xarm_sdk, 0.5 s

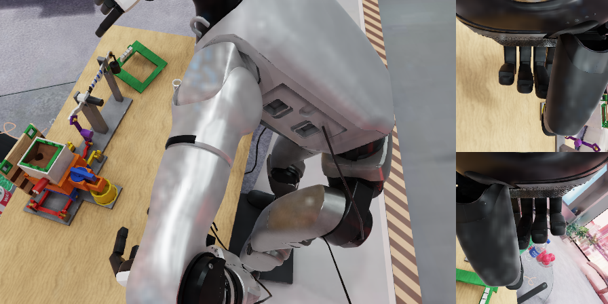R 317 -223 364, 53 -13 -84, 26 96 2, 73, tips 9 64 197, -10 195 197, -14 79 131, -32 79 122, -51 87 115. L 139 199 279, 56 -83 -7, -71 -52 48, 57, tips -53 -79 190, -71 -189 184, -50 -79 119, -66 -78 108, -83 -83 96. Camera -54 359 879, 8 -48 -87, -99 -17 0
right.set_servo_cartesian([317.3, -222.9, 364.4, 178.7, 33.2, 164.1])
right.set_gripper_position(583)
right.move_thumb(8.8, 64.2, 197.3)
right.move_index(-9.9, 194.9, 196.5)
right.move_middle(-14.3, 78.7, 131.0)
right.move_ring(-31.7, 79.4, 121.8)
right.move_little(-51.5, 87.1, 115.2)
left.set_servo_cartesian([138.9, 199.5, 278.6, 98.3, -61.1, 26.8])
left.set_gripper_position(461)
left.move_thumb(-53.0, -78.9, 190.3)
left.move_index(-71.0, -188.5, 183.7)
left.move_middle(-49.7, -79.2, 119.1)
left.move_ring(-65.6, -78.5, 108.0)
left.move_little(-83.3, -83.3, 95.8)

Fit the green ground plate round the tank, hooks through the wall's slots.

right.set_servo_cartesian([313.3, -275.3, 309.1, 178.8, 40.2, 161.3])
right.set_gripper_position(559)
right.move_middle(-14.3, 78.6, 130.9)
right.move_ring(-31.7, 79.4, 121.7)
left.set_servo_cartesian([138.9, 199.4, 278.7, 98.1, -61.1, 26.9])
left.set_gripper_position(502)
left.move_thumb(-53.0, -79.1, 190.4)
left.move_index(-71.0, -188.2, 183.7)
left.move_middle(-49.7, -79.2, 119.0)
